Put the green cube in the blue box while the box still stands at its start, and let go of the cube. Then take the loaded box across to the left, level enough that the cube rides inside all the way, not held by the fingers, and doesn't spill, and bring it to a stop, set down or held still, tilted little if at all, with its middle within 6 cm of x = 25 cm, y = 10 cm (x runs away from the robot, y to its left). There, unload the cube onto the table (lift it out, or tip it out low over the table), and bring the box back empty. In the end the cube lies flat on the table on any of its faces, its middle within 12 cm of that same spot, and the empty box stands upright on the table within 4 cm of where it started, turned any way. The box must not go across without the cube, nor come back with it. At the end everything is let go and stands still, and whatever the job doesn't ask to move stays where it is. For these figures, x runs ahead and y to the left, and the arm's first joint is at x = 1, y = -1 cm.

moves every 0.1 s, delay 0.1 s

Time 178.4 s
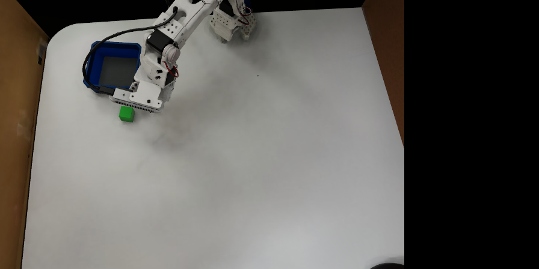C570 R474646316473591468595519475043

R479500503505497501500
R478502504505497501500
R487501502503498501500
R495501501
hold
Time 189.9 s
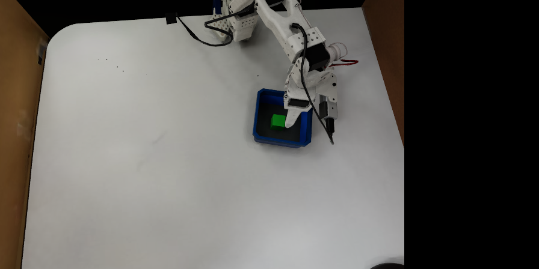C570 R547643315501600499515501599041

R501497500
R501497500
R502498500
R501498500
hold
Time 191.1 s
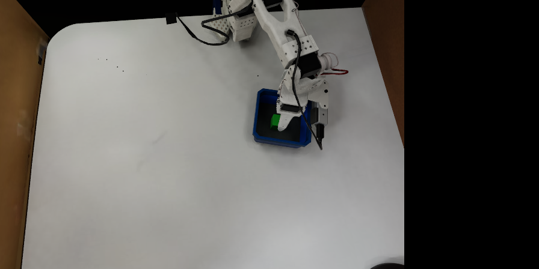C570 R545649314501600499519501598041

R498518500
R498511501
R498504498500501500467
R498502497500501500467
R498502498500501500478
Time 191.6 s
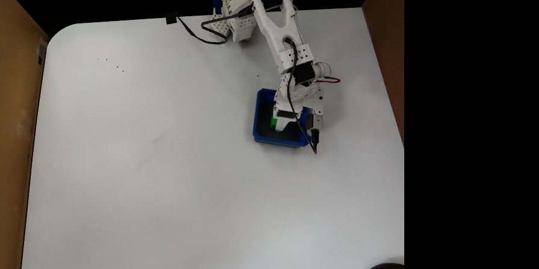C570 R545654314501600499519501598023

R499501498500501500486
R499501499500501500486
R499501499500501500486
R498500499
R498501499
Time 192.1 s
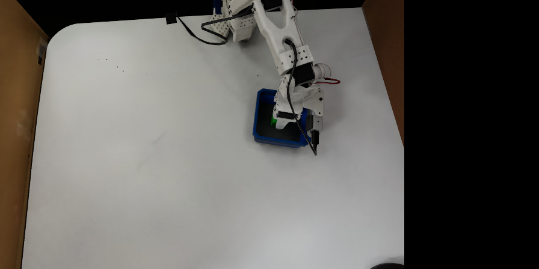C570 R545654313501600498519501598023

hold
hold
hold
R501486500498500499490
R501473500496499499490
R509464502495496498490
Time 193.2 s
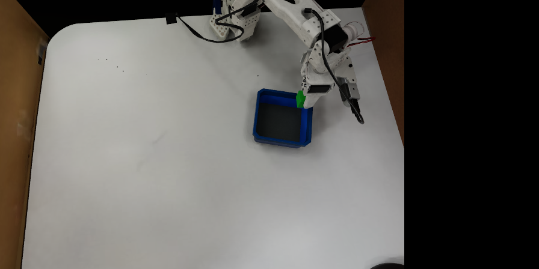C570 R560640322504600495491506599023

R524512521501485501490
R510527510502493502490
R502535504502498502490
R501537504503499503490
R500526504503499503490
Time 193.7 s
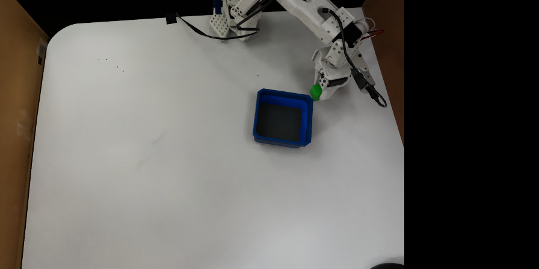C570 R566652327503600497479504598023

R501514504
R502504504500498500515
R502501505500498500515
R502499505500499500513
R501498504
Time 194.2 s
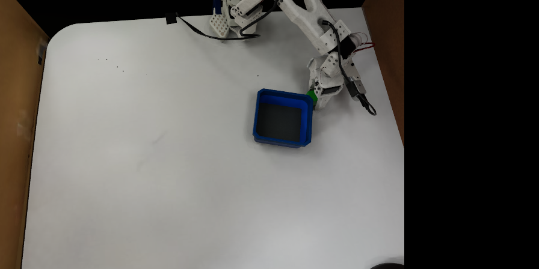C570 R565656328500600500478500598037

R501487504
R502476503
R503465502498499498500
R504461502498499498500
R495473498496505496500
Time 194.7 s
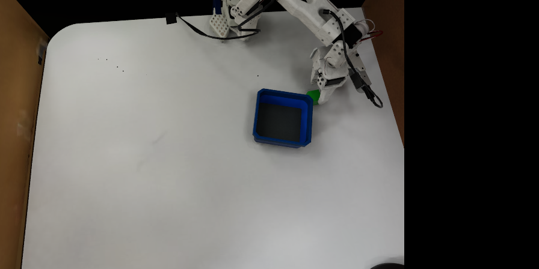C570 R564645329500600501478499598038

R485487495493511494500
R469496495491521492491
R457497492488530489491
R463499496490525492491
R475501499493517494495
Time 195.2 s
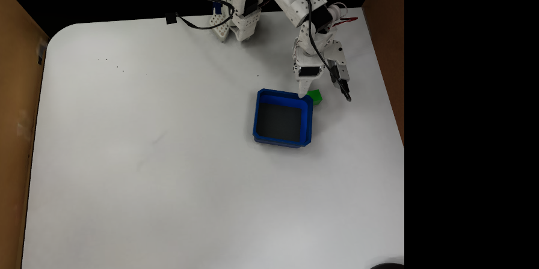C570 R551642327510598484511515598029

R489500500496508497500
R496499500499503499500
hold
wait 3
R501506498
R501513496
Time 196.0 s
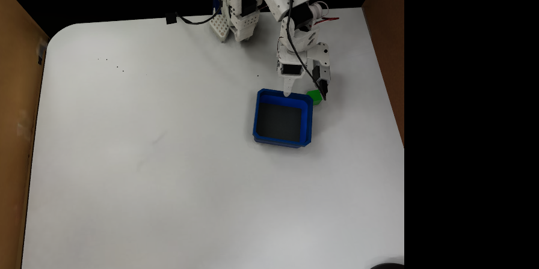C570 R548643326512597479518519597026

R499520496
R498524496501501501500
R498519499
R499511500
R499505497500500500474
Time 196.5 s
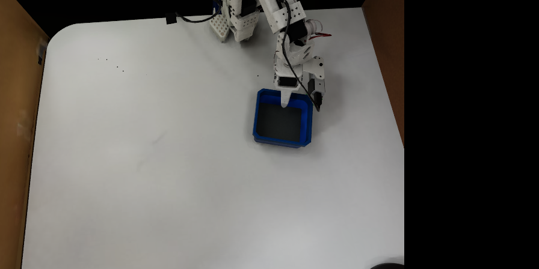C570 R548650324512597478520519596026

R498503495500500501474
R499501497500499501485
hold
hold
hold
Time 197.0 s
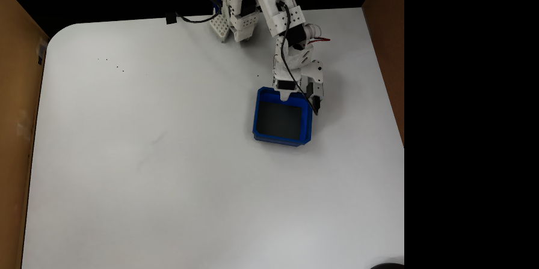C570 R547651323511597478521519596004

R500492500500500500496
R500483500499501499496
R494478495498505499496
R489477490497508499496
R477485485497514499496
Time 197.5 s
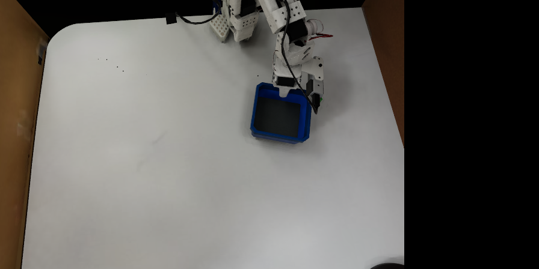C570 R545646322509598480525517595004

R468494483498519499496
R456497484499525500496
R449498486499527500496
R441499491499530500496
R436499496499533500496
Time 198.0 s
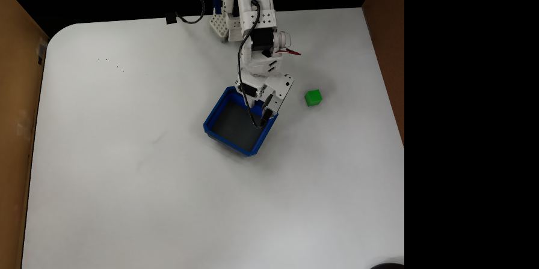C570 R522645315500597477562518576004

R432499505499534500496
R431498512499534500496
R433499521500534500496
R436499527500533500496
R444499533500531500496
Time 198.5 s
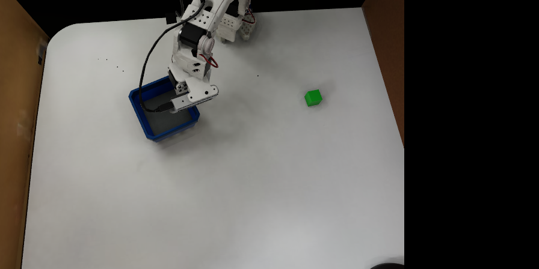C570 R489645323488597481594517529004

R450499536499529500496
R461500535500525500496
R468500533500521500496
R478510524500515501496
R485518517499511501496
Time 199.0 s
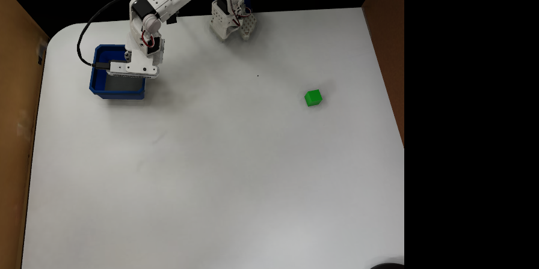C570 R470647340482598488598517489004

R494517509500505500496
R498511503
R503504499499500501520
R506501499499500501520
R506500500500500499516
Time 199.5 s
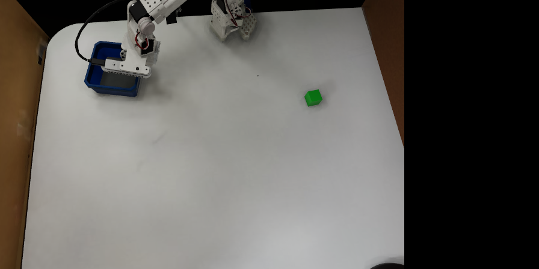C570 R469652342482598489598516485020

R501498498
hold
hold
R501499498
R500499498
hold
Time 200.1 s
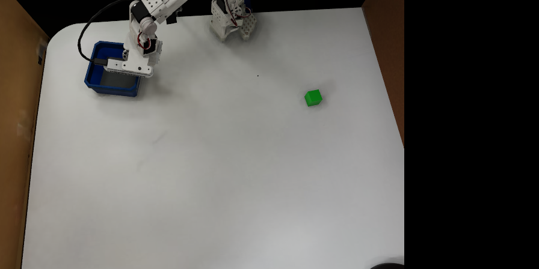C570 R470652342482598489597517485023

R502487500
R504475500
R514467500497497504500
R526465500495495507500
R532474503495493507500
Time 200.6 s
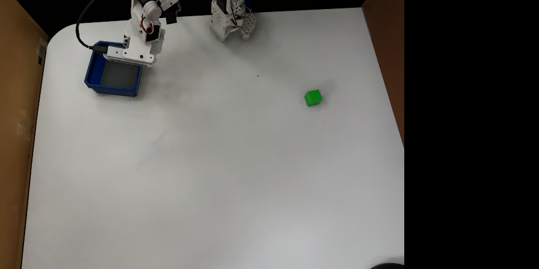C570 R475640343477596485597521486023

R531483504494492508500
R519493503497495504500
R507497500
R502500500
hold
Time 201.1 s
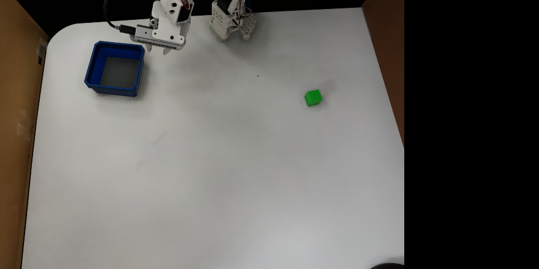C570 R482635344470593478595528491023

hold
R502502500
hold
hold
hold
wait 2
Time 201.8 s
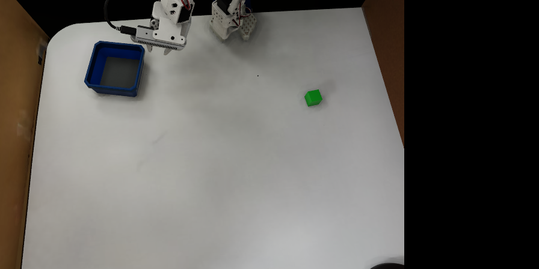C570 R482635344471593478596528491023

hold
hold
hold
hold
hold
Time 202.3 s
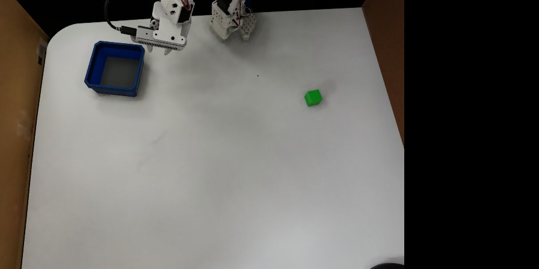C570 R482635344471593478596528491023

hold
hold
hold
hold
hold
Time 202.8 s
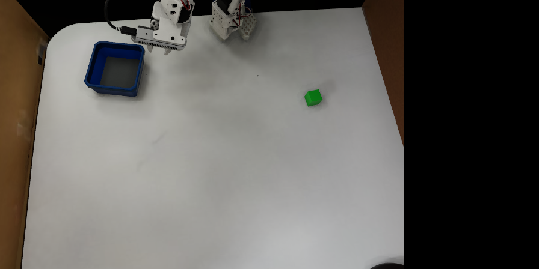C570 R482635344471593478596528491023

hold
hold
hold
hold
hold
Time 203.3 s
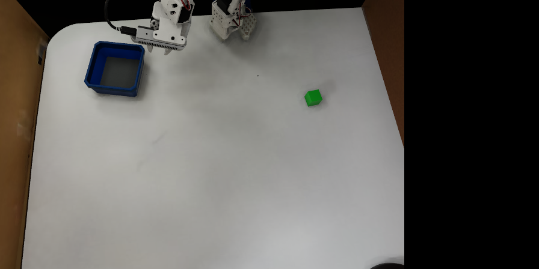C570 R482635344471593478596528491023

done
